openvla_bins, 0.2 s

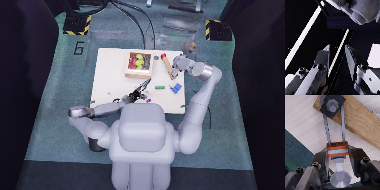R 300 -223 1456, 13 0 99, -88 -46 12, 32. L 49 -107 1170, 64 -65 -41, 42 -15 90, 25. Camera 1374, 0 -30 -95

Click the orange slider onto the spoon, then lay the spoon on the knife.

122 125 129 129 121 100 0 128 128 128 128 128 128 72
